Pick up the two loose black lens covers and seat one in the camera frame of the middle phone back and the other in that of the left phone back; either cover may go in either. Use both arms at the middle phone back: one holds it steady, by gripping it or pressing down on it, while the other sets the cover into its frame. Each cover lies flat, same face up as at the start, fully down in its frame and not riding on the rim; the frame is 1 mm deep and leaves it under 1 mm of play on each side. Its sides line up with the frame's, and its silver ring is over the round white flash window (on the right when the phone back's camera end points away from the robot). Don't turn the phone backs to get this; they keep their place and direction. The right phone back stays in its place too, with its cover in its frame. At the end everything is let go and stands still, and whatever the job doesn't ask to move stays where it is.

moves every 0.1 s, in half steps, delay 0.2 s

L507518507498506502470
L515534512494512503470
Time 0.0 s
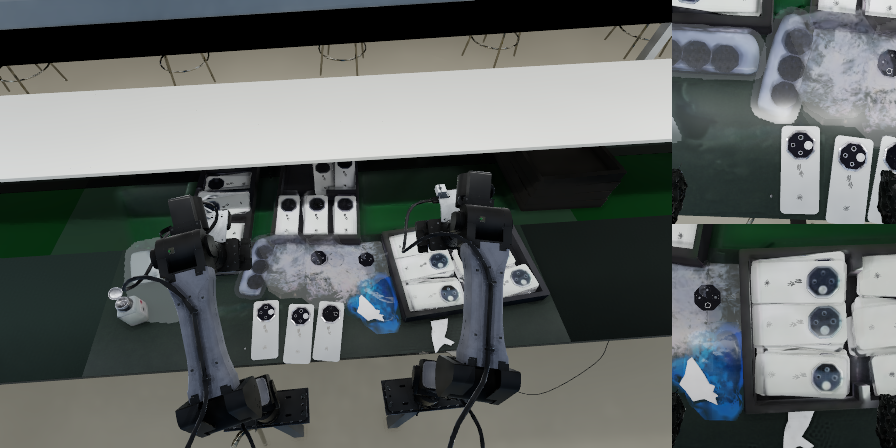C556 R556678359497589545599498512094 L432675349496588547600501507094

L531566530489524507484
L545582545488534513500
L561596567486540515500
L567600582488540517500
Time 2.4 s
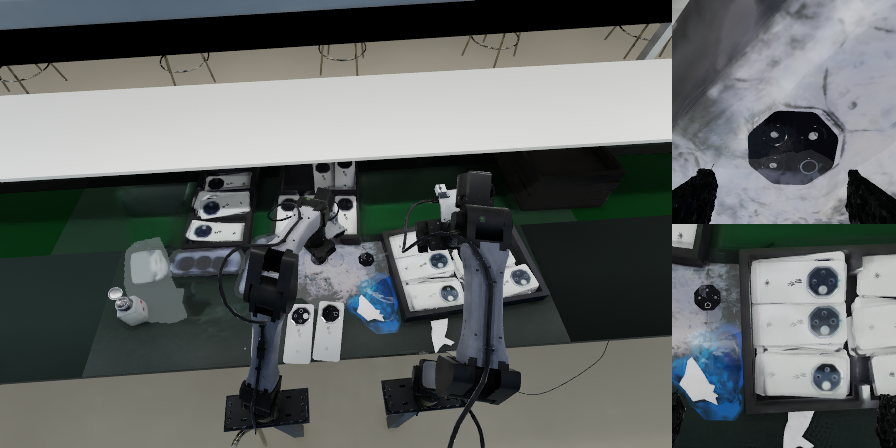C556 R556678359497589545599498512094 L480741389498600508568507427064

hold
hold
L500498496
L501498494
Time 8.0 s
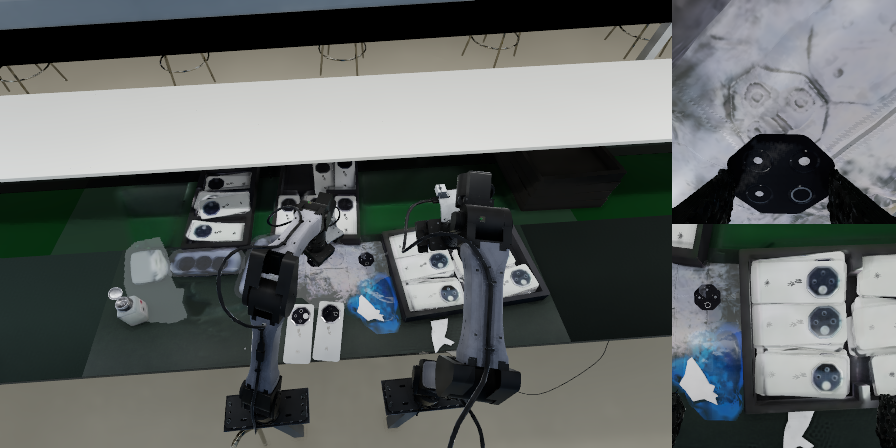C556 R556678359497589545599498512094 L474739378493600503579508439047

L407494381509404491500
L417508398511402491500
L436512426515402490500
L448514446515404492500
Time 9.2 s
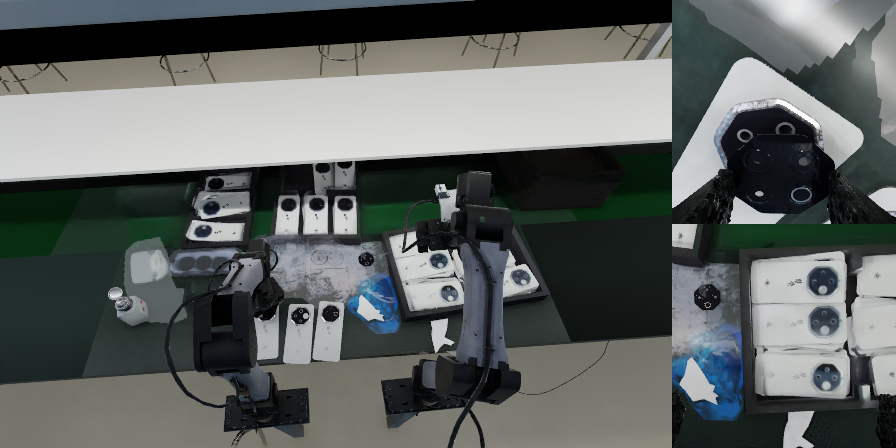C556 R556678359497589545599498512094 L441747342498600496577504564047

L499496492506486497500
L499492492506492497500
L501492492506496497500
L501492490504496498500
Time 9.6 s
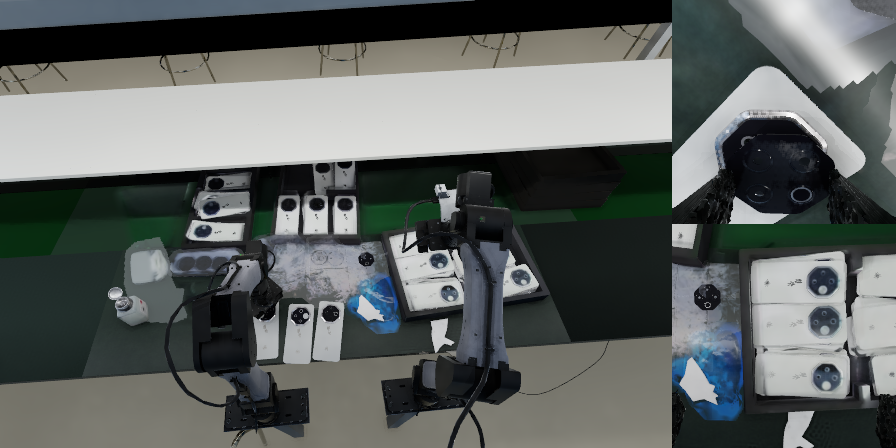C556 R556678359497589545599498512094 L441748342499600498567503575047

L501492490
L501490490
L501490492
L500488498
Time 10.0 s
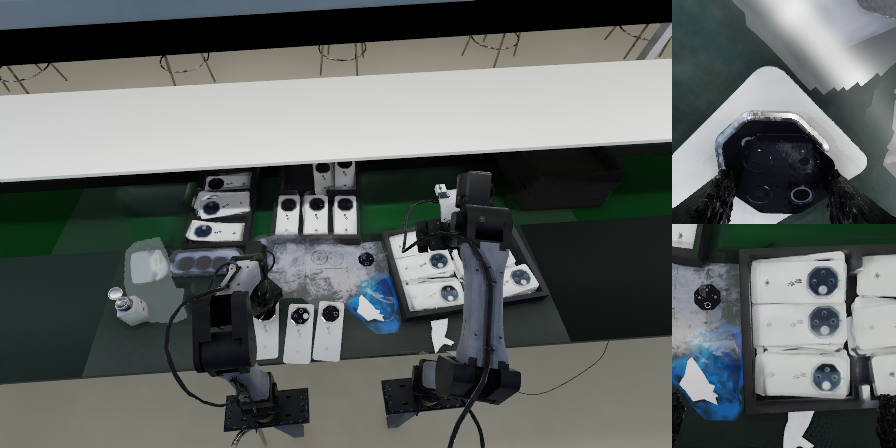C556 R556678359497589545599498512094 L441749341499600497565503576047

L500492500
hold
hold
hold
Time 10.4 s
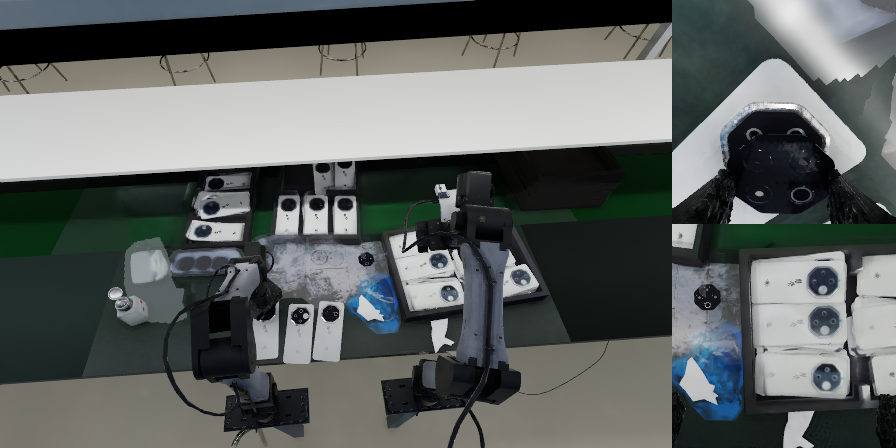C556 R556678359497589545599498512094 L441747341499600500565500576047

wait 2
L498502498
L498504500
L498506500
L498508502
L496510502
L496510504
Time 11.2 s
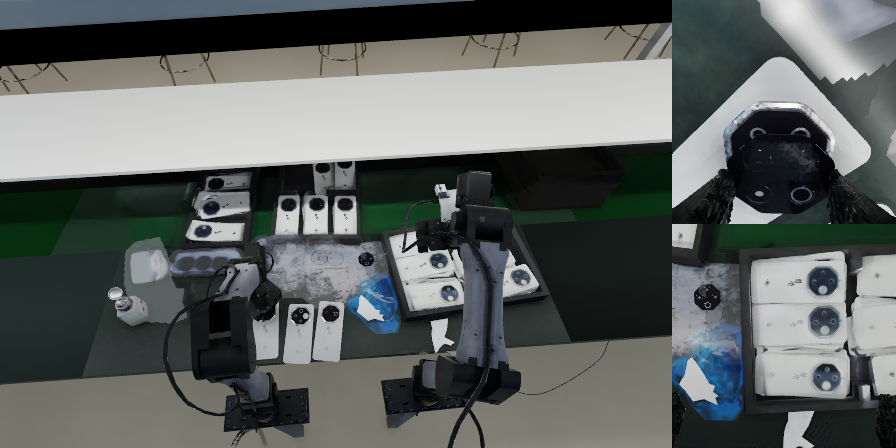C556 R556678359497589545599498512094 L441748340500600499565501576047

L497510506
L497510506
L498512504
L498512502
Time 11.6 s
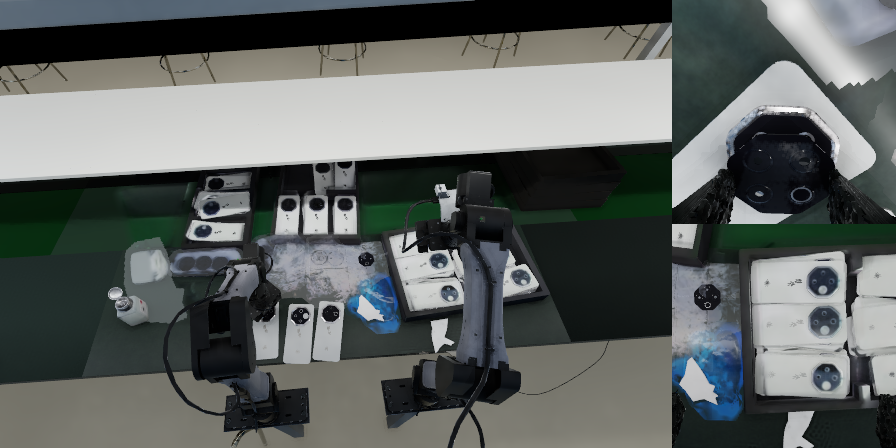C556 R556678359497589545599498512094 L440748341499600500564500577047

L498512502
L498512502
L500512502
L500512502
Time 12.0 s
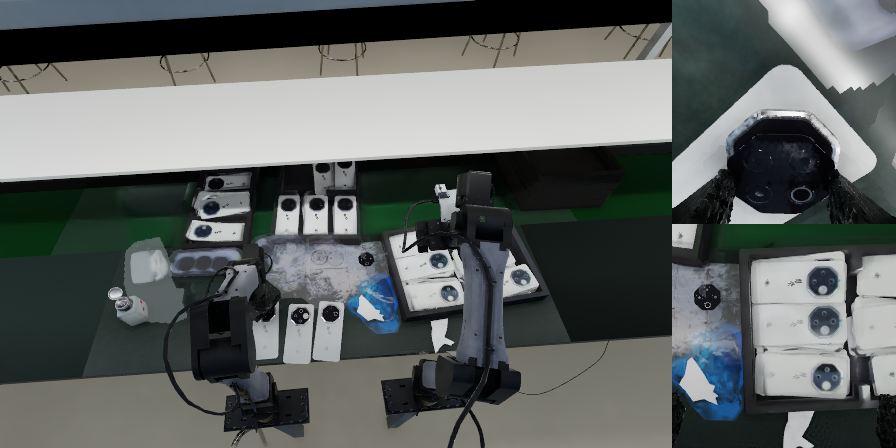C556 R556678359497589545599498512094 L440749341499600501564500577047

L500510502
L500510502
L500508500
L500506500
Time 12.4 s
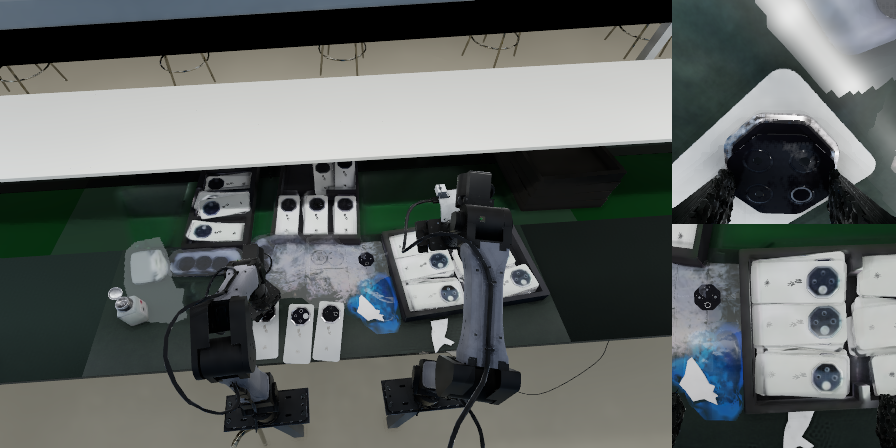C556 R556678359497589545599498512094 L440749341499600500564500577047

hold
hold
hold
hold
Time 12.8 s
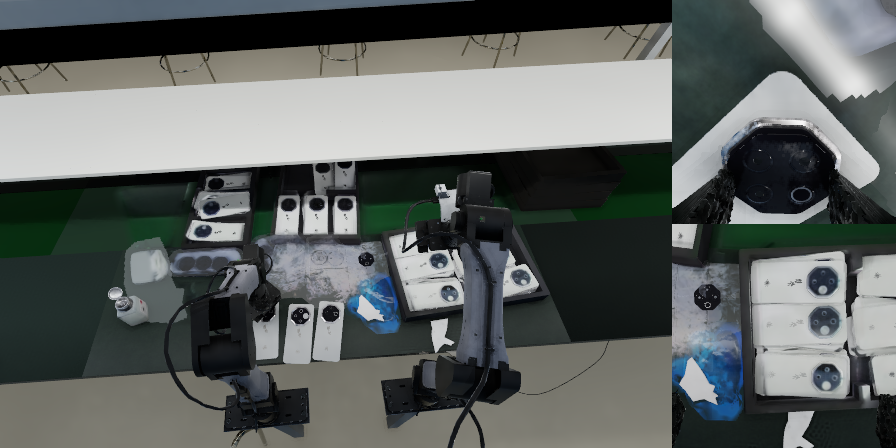C556 R556678359497589545599498512094 L440750341500600500565500576047

L500500500500500500514
L500500500500500500510
hold
hold
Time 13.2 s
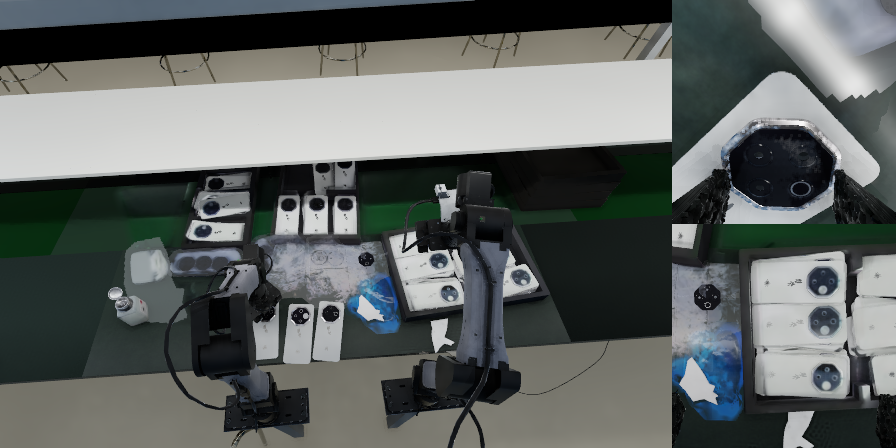C556 R556678359497589545599498512094 L440750341500600500565500576059

hold
hold
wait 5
R498506486502494500460 L500478500
R493510471502486502460 L500456500
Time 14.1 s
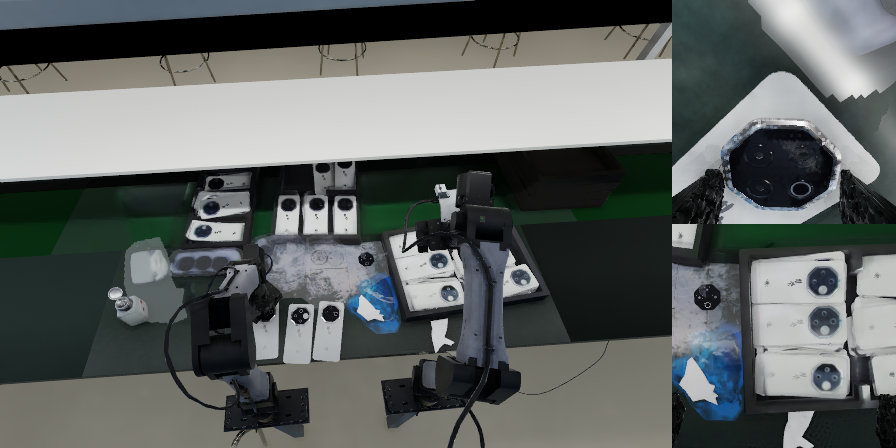C556 R556678359497589545599498512094 L440750341500600500565500576057

R486520444506474505460 L509412505500512500507
R479516423511464505471 L519370514502522500507
R465522399513456508481 L558360537504542500500
R452526390515450508495 L596374543500558502500
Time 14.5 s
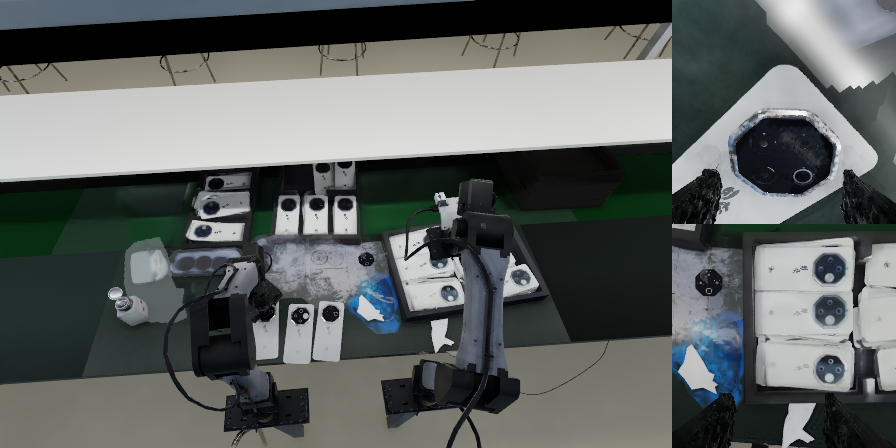C556 R556682352493590543598499518031 L440743343499600499567501574064

R439536382513446508500 L626418545494566503500
R429544377511444509500 L632454545489566505500
R421546376509442511500 L630484547487566507500
R415550378507444511500 L629492555491566507500
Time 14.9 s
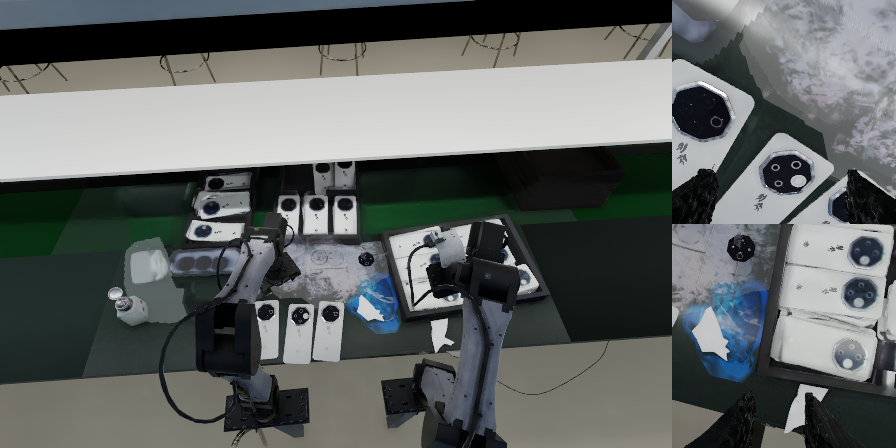C556 R550687334482586548593498538026 L459728357500600505588498548064

R405552380505442513500 L629494565495566506500
R397554382505444513500 L627496569497566508500
R400558392502442518500 L625506569497568508500
R434540428498466514500 L578504537497548508500
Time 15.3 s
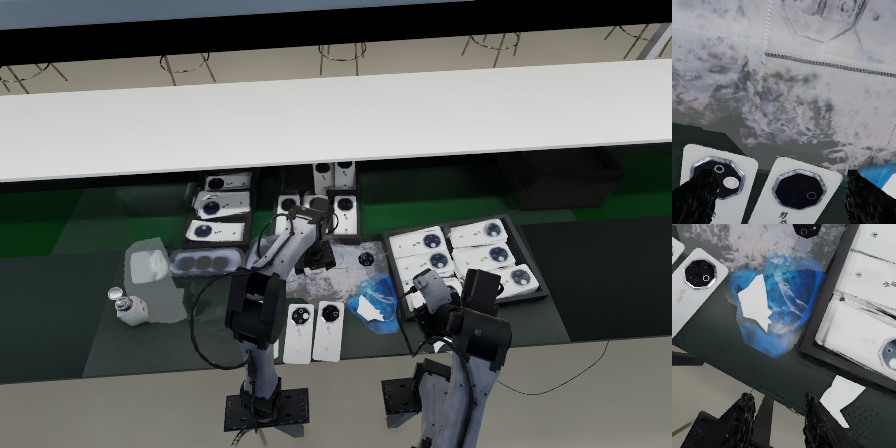C556 R539696316468583547579496561026 L483729370500600502599499514064

R478518477497504506500 L529498509497528508500
R488518497496512498500 L539498514495534509500
R484518498502516498500 L530494520497526508500
R487510511509530507500 L526496519499520508500
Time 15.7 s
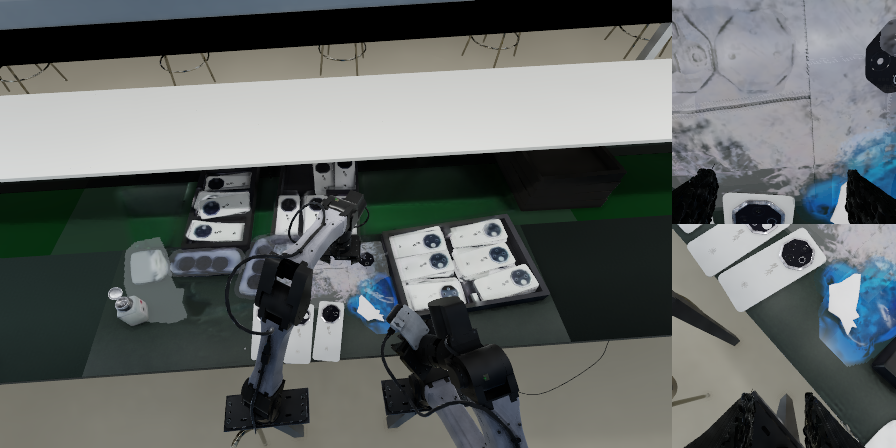C556 R528702303452583530555501584026 L496732377500600501600500492064

R477512522516538516500 L537512508497532510500
R460526520518530522500 L565516530499548510500
R456540517516518522500 L578528543501564508500
R459538524514514522500 L569540528497572510500
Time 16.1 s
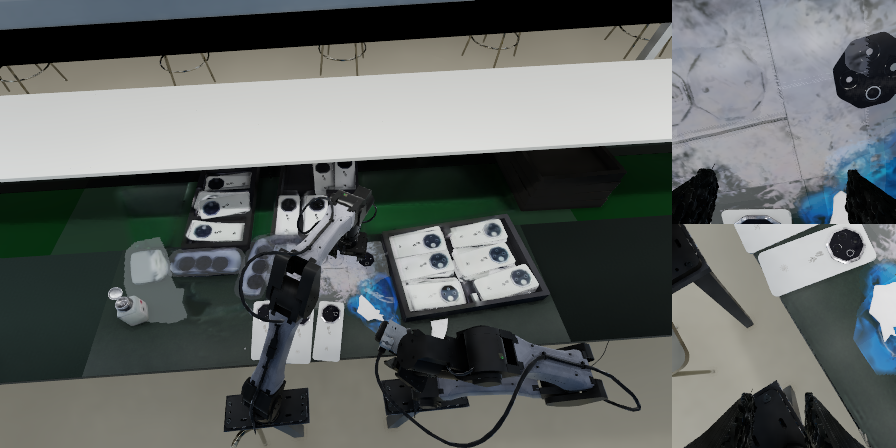C556 R524707295449583522540500592026 L505733384500600503598501478064

R464524518512502521500 L536538506494562513500
R467520508510490519500 L518530502495552511500
R473518505508488515500 L505522494497534512500
R480520502507490511500 L500520498499522508500
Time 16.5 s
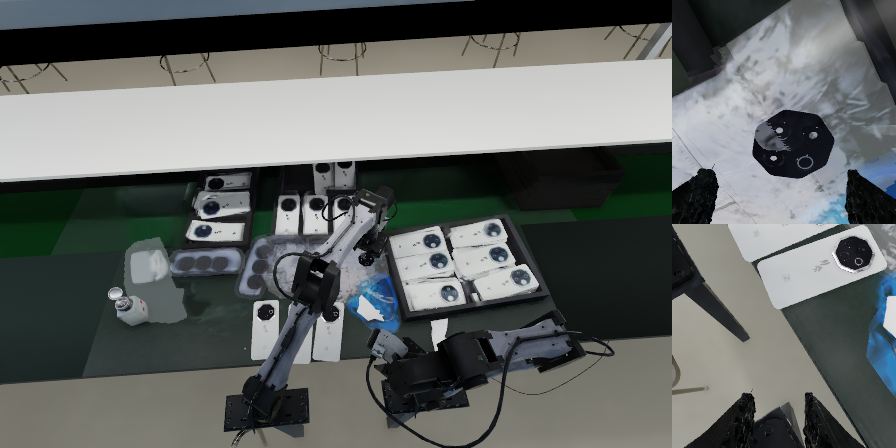C556 R519714297446579528544499590026 L518742389500600503586502448064

R484508496503492508500 L496512496499512508500
R488500497503494506500 L494510495499506506500
R490496497501496506500 L498504498501504506500
R494496499 L498504498
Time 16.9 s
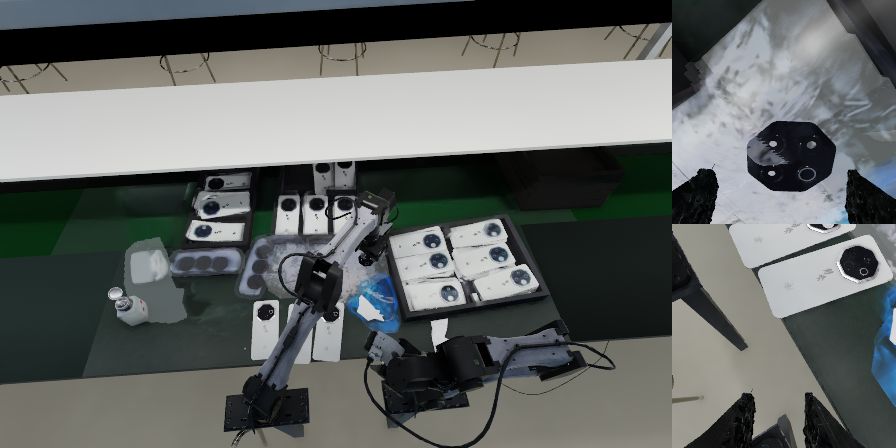C556 R518717298443578528542498591026 L518743389499600502581502442064

R494496501
R496498502
R496498502
hold
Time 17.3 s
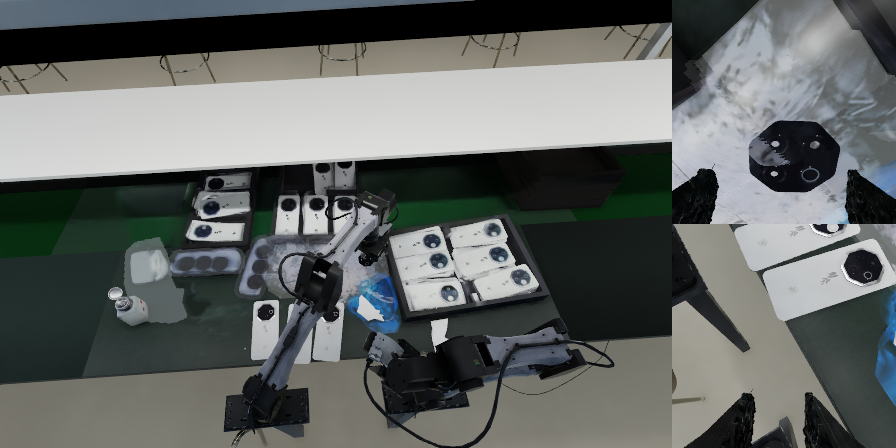C556 R517717298442577528542498591026 L517744389497600502581503442064

hold
hold
hold
hold
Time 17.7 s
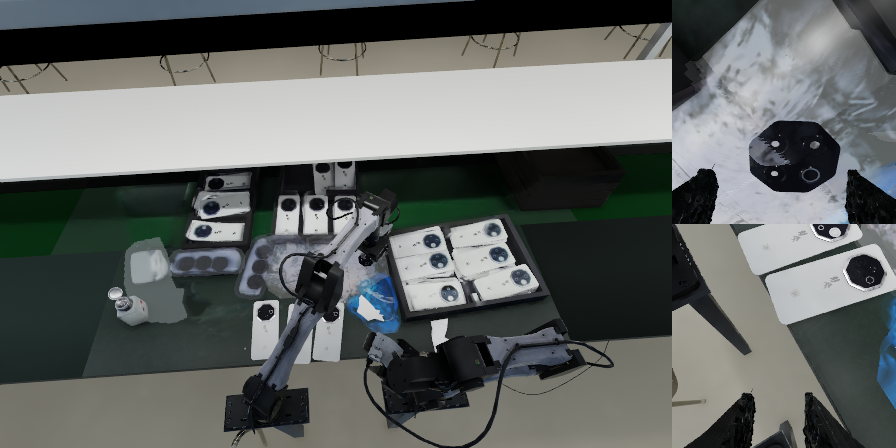C556 R517717297441576527541499591026 L517744389496600503581505441064

hold
hold
hold
hold
